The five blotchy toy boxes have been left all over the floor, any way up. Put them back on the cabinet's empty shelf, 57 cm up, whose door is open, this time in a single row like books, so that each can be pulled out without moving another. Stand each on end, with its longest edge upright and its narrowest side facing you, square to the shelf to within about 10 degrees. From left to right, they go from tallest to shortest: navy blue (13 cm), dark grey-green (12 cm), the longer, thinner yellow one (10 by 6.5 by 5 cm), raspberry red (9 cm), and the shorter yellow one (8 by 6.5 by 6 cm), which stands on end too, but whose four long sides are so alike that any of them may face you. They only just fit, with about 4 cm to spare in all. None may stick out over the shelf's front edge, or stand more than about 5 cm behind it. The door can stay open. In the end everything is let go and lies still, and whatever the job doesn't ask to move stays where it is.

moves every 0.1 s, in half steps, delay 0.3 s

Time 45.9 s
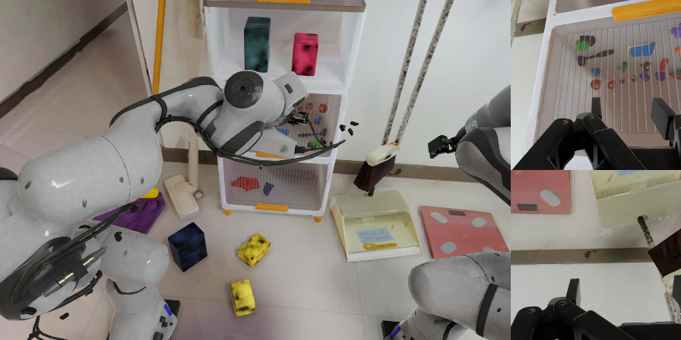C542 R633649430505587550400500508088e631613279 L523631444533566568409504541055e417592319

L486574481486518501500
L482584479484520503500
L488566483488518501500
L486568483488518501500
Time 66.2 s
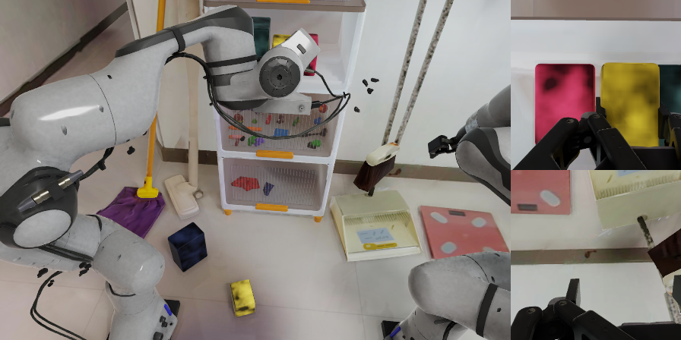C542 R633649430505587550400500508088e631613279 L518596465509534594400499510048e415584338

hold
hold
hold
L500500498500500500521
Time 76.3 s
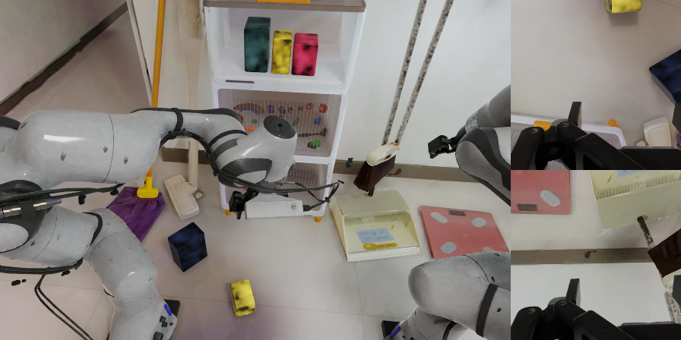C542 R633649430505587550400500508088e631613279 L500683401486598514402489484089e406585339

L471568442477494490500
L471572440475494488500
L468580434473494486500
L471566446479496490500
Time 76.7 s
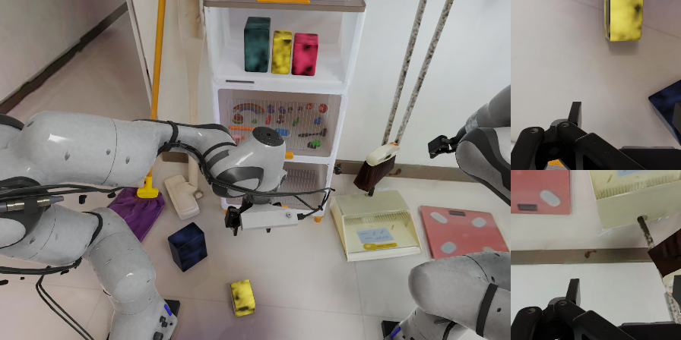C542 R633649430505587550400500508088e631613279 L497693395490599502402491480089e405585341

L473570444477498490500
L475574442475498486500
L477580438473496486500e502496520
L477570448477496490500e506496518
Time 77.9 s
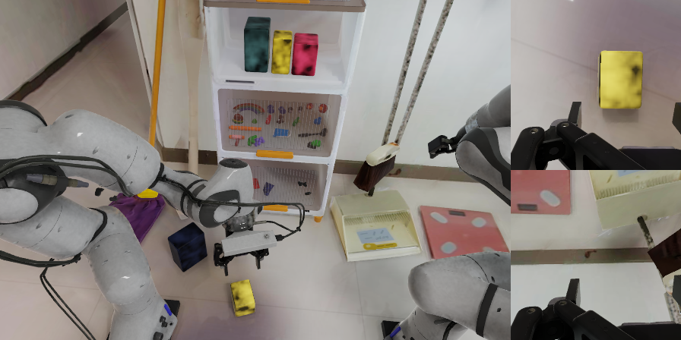C542 R633649430505587550400500508088e631613279 L492718381505596474403499476089e409582350

L490528473490500495500
L490528475490500495500
L490522477492500497500e512498503
L488516479e508500497
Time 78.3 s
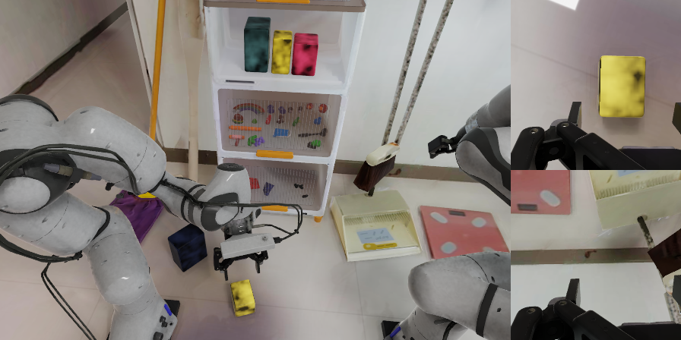C542 R633649430505587550400500508088e631613279 L492722379507595470403500475089e412581353

L490512481
L489508487
L489508489
L489508489
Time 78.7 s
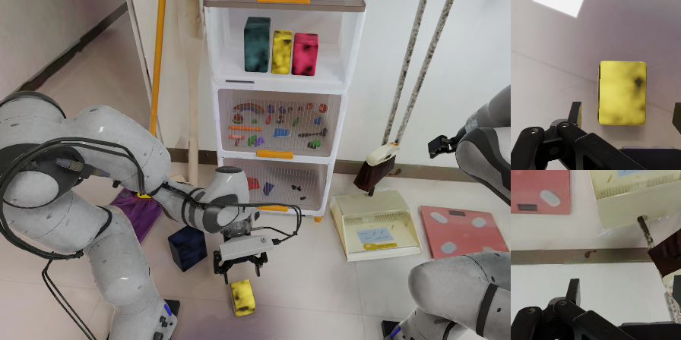C542 R633649430505587550400500508088e631613279 L492723378508594468403500475089e414581354

L489506491
L491504493
L494502497
hold
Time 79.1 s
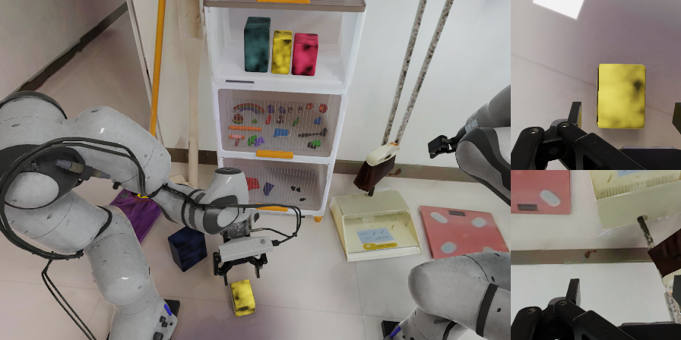C542 R633649430505587550400500508088e631613279 L491724377508594467403500475089e414581354

hold
hold
L502496500
hold
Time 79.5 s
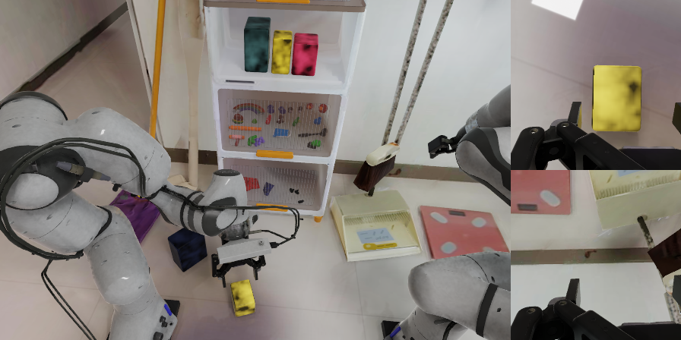C542 R633649430505587550400500508088e631613279 L491725376508594467403500475089e414581354

hold
hold
hold
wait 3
L503530492500502500500
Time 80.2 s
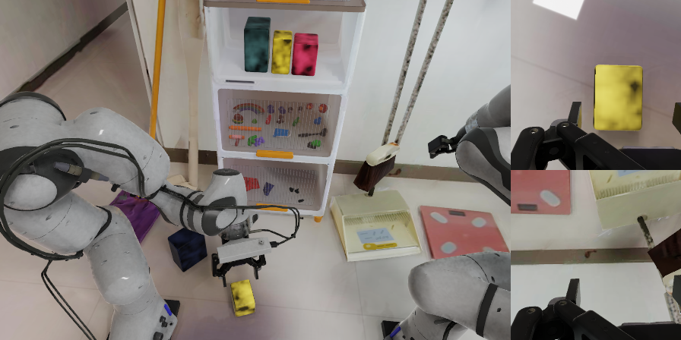C542 R633649430505587550400500508088e631613279 L491724377509594467403500475089e414581354

L509558485
L507560485
L505572484500504504500
L507578485500504504500
L509572487500504504500
L509562489499504506500
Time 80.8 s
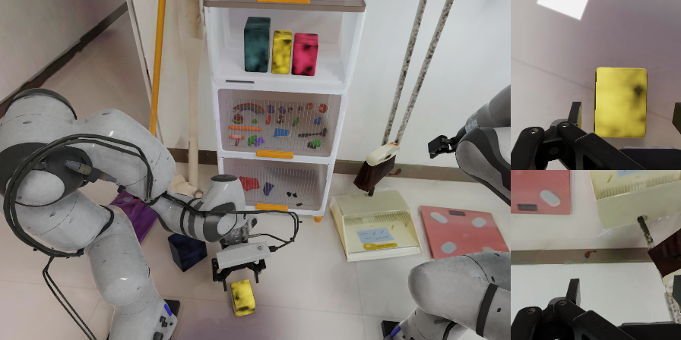C542 R633649430505587550400500508088e631613279 L491730375511594467403502475089e419580357

L513544493498504504500
L518530496
L518520498500502502460
L516514499500502502460
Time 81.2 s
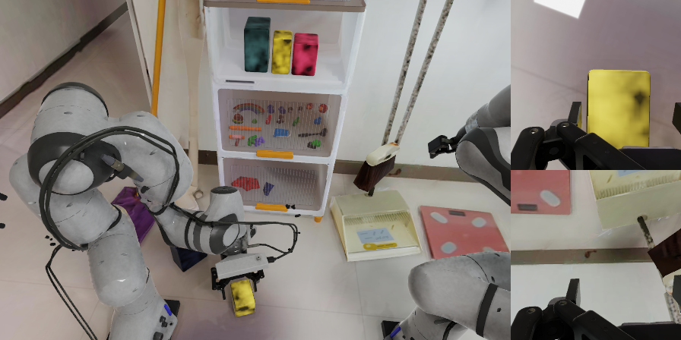C542 R633649430505587550400500508088e631613279 L490738373509594467403501475089e428580361

L514512499500502502460
L514510499500502502460
L510510497500502502460
L506510499498500502460
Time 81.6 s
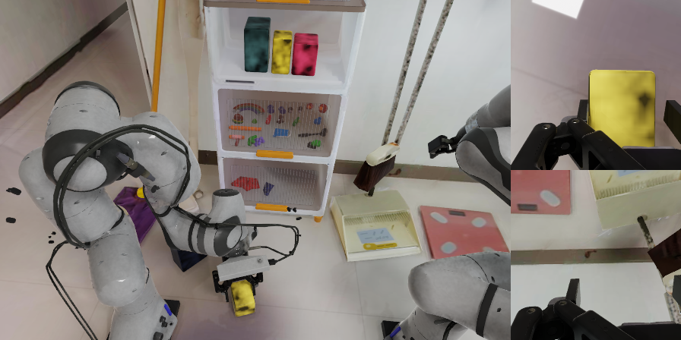C542 R633649430505587550400500508088e631613279 L491739373509594467403501476066e432581363

L504508500498500502460
L504508500498500502460
L504508500
L504508500
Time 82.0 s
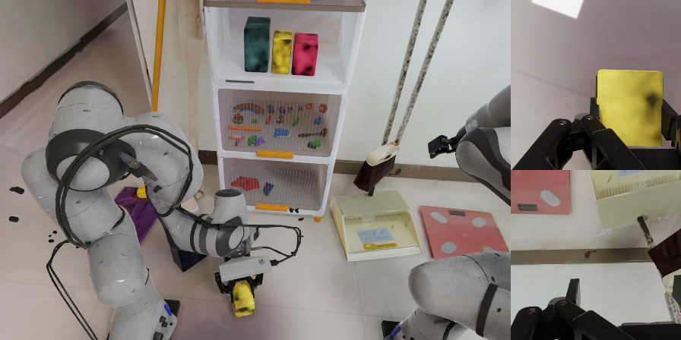C542 R633649430505587550400500508088e631613279 L492739373509594467403501476057e433581363

L504508500
L504508500
L504476504508502505490
L507442509517504511490
L518398523529506516490
L525360532537506515490
L529338552545506514490
L524332568549506514490e377526374
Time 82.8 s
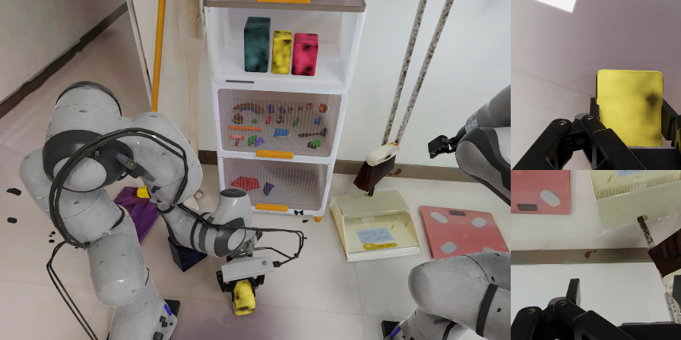C542 R633649430505587550400500508088e631613279 L494736374503596473402498481057e428581360

L523338582554504515490e414528389
L526346588554504517490
L528352592554504517490
L534356593552504516490
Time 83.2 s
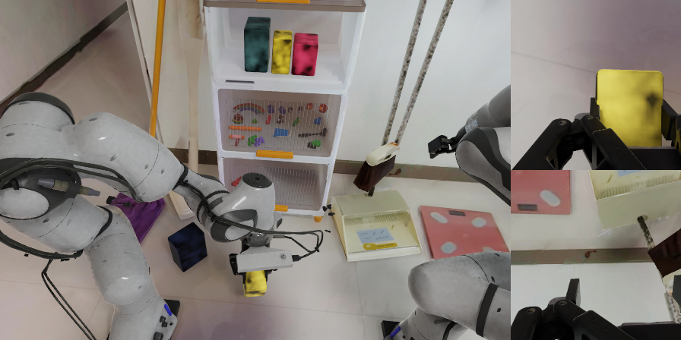C542 R633649430505587550400500508088e631613279 L502713379497600493401497488057e414582348

L536358595551504514490
L539358597551504514490
L539358597551504512490
L541356597551502510490
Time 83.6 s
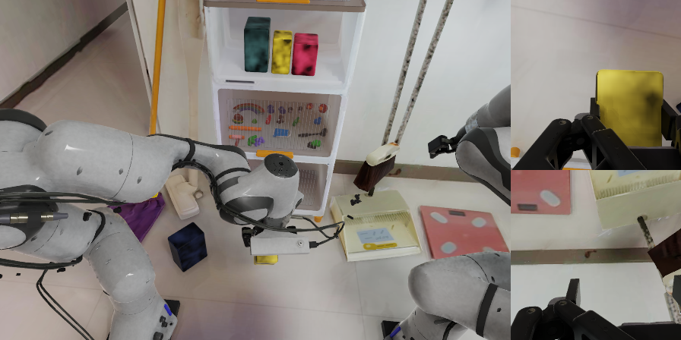C542 R633649430505587550400500508088e631613279 L510693389493598517400494495057e411584340

L540354595551502508490
L540354595549502508490
L542352593549500506490
L542352593549500504490e539502483
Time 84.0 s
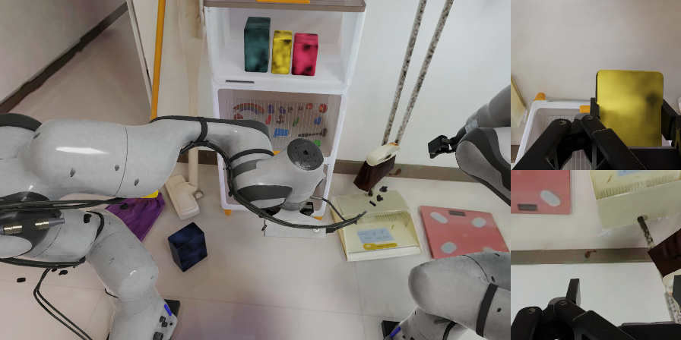C542 R633649430505587550400500508088e631613279 L520673400494591540400493502057e413584337

L542350591548500502490e537504483
L538348589548500500490
L534344587548500498490
L532342586548500498490
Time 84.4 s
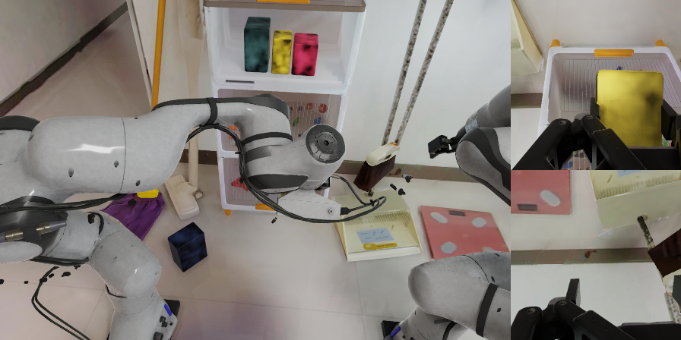C542 R633649430505587550400500508088e631613279 L529653411498581559400493507057e417585335

L532338586548500496490
L531338584548500494490
L531336582547500490490
L527334580547500488490
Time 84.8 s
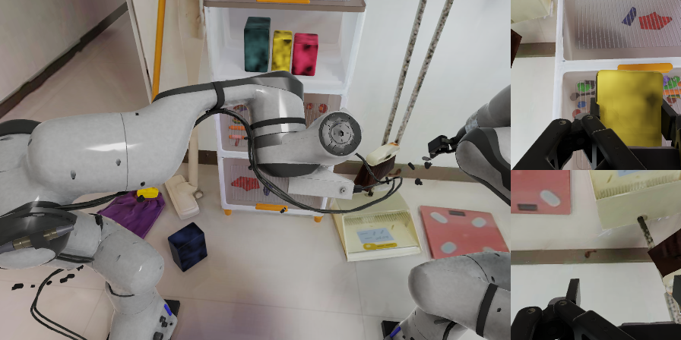C542 R633649430505587550400500508088e631613279 L536632420503566575401493510057e420585334

L521334580547498486490
L515332579549496484490
L503378562537494487490e527506486
L494422543523492490490e521506486
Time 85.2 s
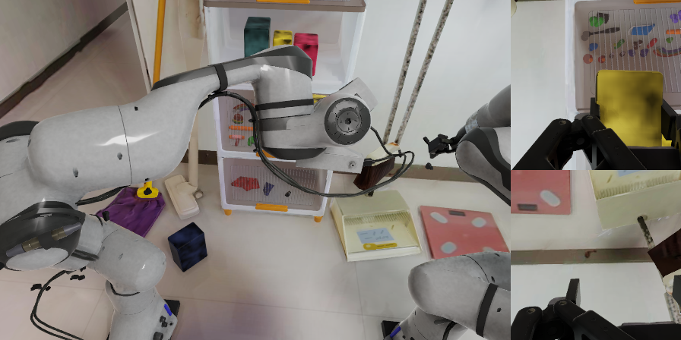C542 R633649430505587550400500508088e631613279 L542609429510549587401496514057e423585333

L486458529516490495490
L482470522512490495490
L482472520512490497490
L480472520512490495490
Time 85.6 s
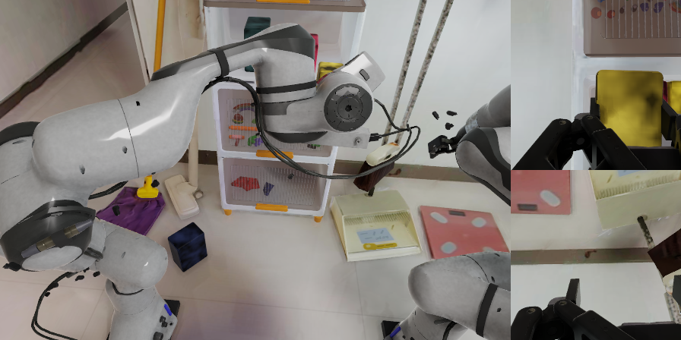C542 R633649430505587550400500508088e631613279 L545597434513539591401499515057e425585333

L481476518510490497490
L485484511508494497490
L490492503
L494496499
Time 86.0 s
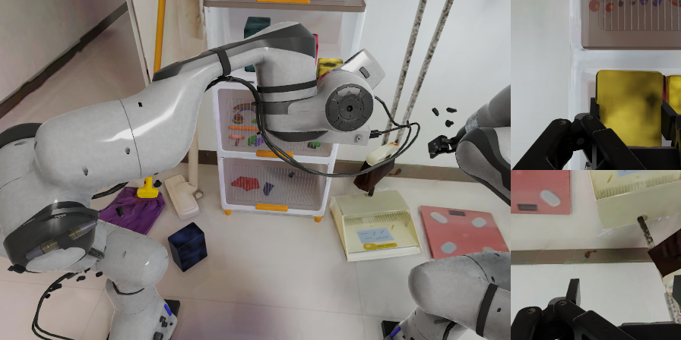C542 R633649430505587550400500508088e631613279 L544595436511536593401500512057e426586332

L496502498
L498504500
L498506500
L498506500
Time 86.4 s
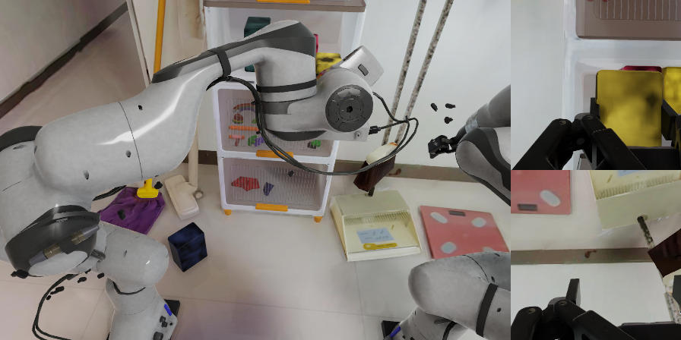C542 R633649430505587550400500508088e631613279 L543593436510533594401500511057e426586331

L498506500
L498506500
L498504500
hold
hold
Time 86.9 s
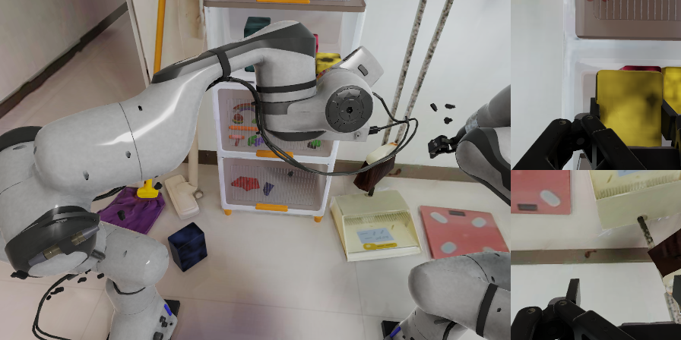C542 R633649430505587550400500508088e631613279 L543594436510533594401500511057e426586331

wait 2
L525504512
L550506526502500500490
L553506552
L549504576
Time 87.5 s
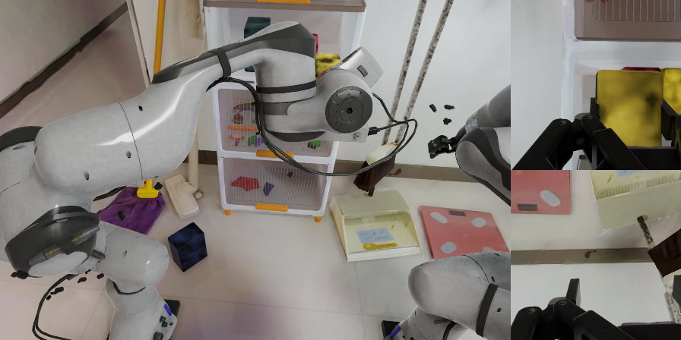C542 R633649430505587550400500508088e631613279 L543594437510533594401500511057e427586332

L536500593
L532496596494502497490
L532496571494504497490
L533496559496506496490
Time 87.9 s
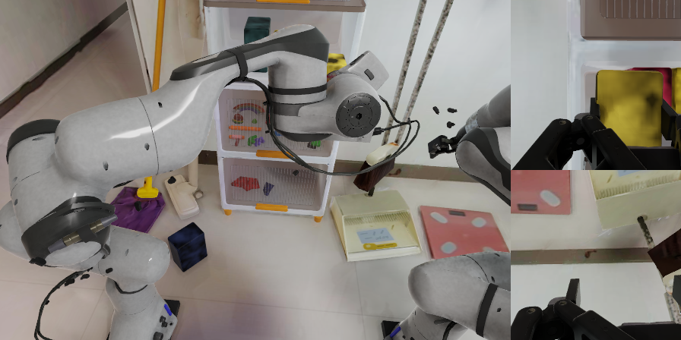C542 R633649430505587550400500508088e631613279 L547596444508531595400498509057e431585337

L532496547496506496490
L530494544498506496490
L528494540498506496490
L527494534498506496490
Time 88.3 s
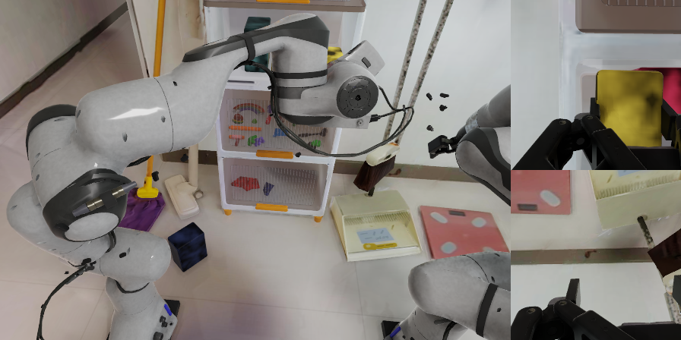C542 R633649430505587550400500508088e631613279 L548596454507532594400498508057e434583344

L523500528498506496490
L518502525498506498490
L516506521498506498490
L514508521498506498490
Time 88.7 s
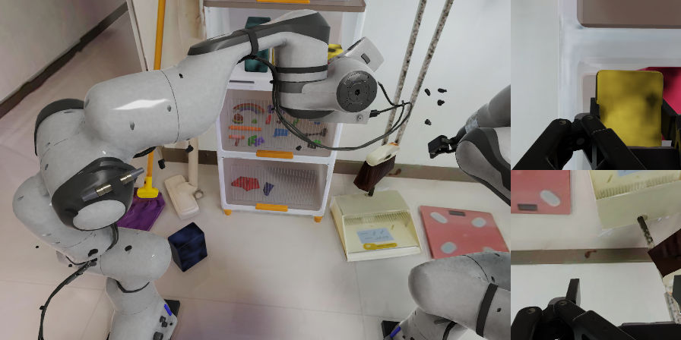C542 R633649430505587550400500508088e631613279 L549597458507532594400499508057e436583347

L510510521
L510508519
L509508515
L509506511
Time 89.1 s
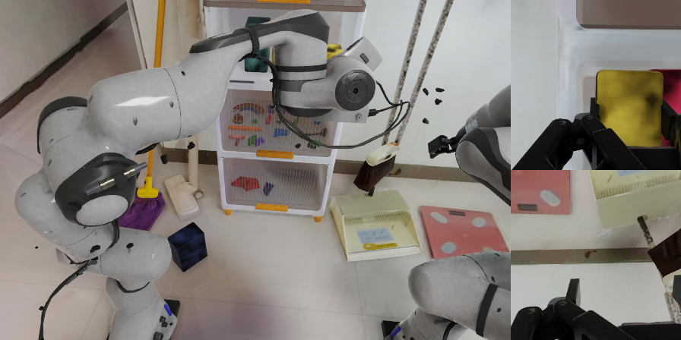C542 R633649430505587550400500508088e631613279 L549598460507532594400499508057e436582349

L509504509
L509502507
L509502507
L507502507
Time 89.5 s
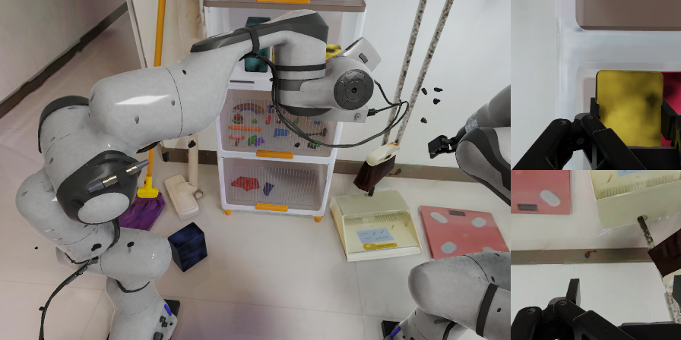C542 R633649430505587550400500508088e631613279 L549598461508532594400499509057e436582349

L505502506
L502502504
hold
hold
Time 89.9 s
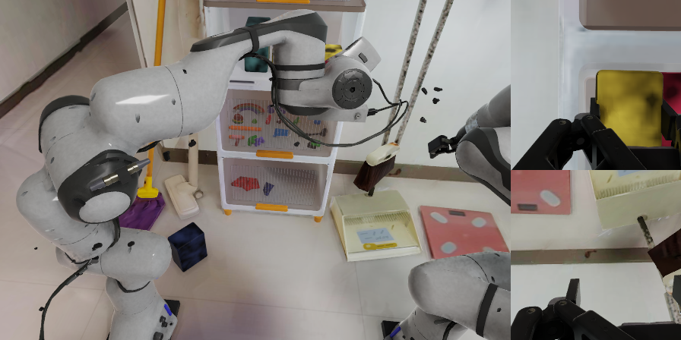C542 R633649430505587550400500508088e631613279 L550598462510533594401499510057e436582350

hold
hold
L500500498500500500514
L500500498500500500511
L500500498500500500511
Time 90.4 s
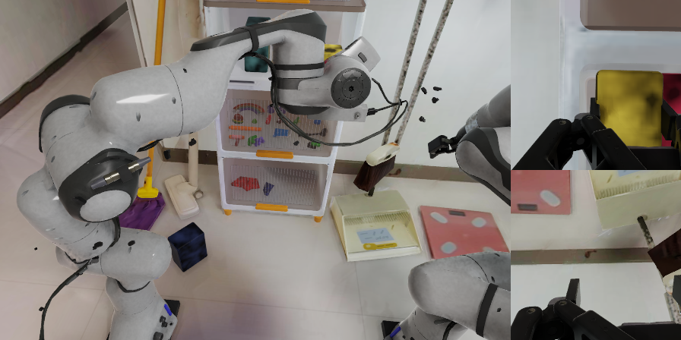C542 R633649430505587550400500508088e631613279 L550599462510533594401500511057e436582350

L500500500500498500506
hold
hold
hold
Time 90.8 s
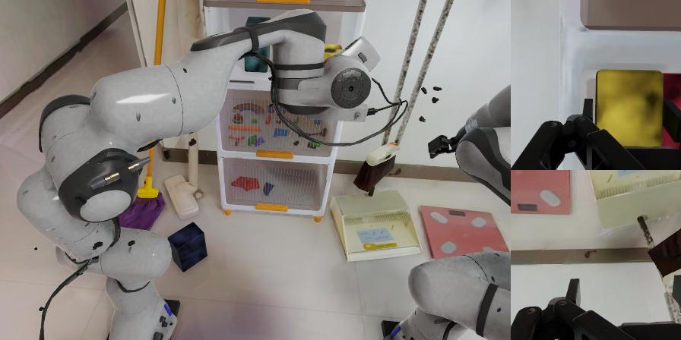C542 R633649430505587550400500508088e631613279 L550598462510533594401500511068e436582350

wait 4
L499500468
L497500442
L495500438
L495500442
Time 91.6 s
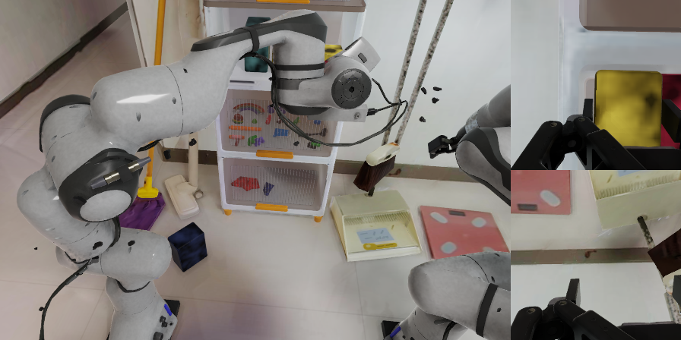C542 R633649430505587550400500508088e631613279 L550599462509533594401500510068e436582349

L492502453
L485506471498500498460
L483508483498498498460
L483508489498498500460
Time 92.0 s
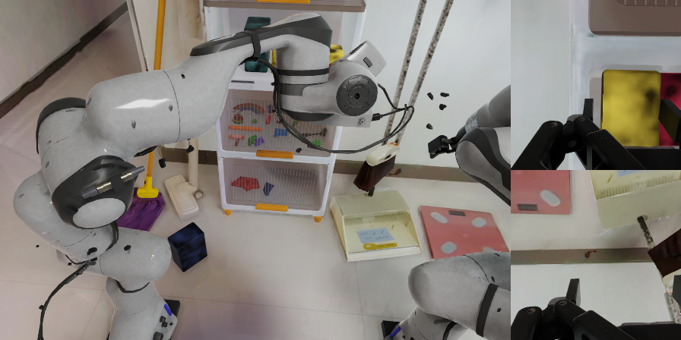C542 R633649430505587550400500508088e631613279 L551598455510532594401499511068e436583347

L483508491498498500471
L485506491498500500481
L485506491498500500491
L487502493
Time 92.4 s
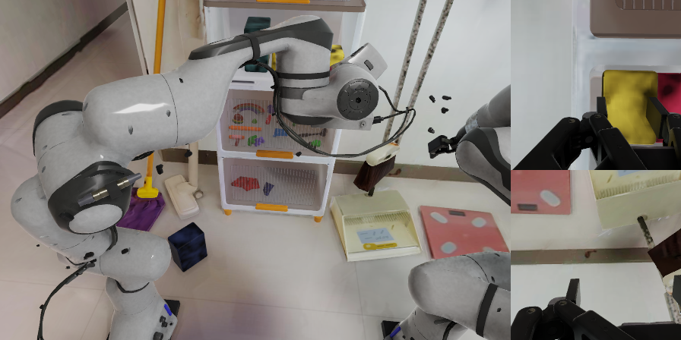C542 R633649430505587550400500508088e631613279 L551598454510532594401499511036e435583345

L492500495
L498498496
hold
hold
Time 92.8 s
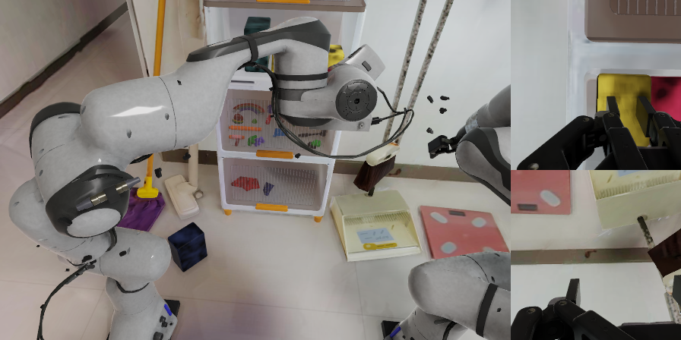C542 R633649430505587550400500508088e631613279 L549599453509532594400500509026e435583344

L504502504
L504502504
L506502520
L507502532
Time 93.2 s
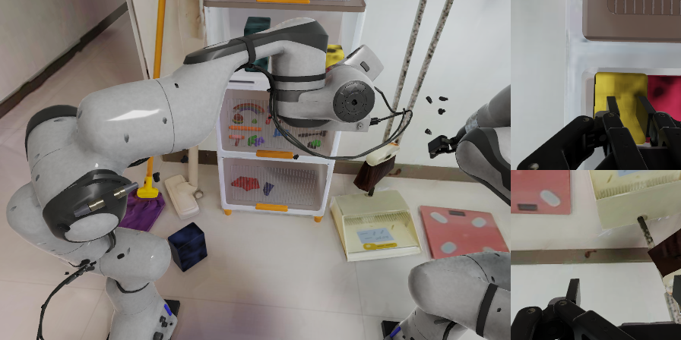C542 R633649430505587550400500508088e631613279 L549599453510532594401500510026e434583343

L508502541
L509500537
L511496539
L513490537
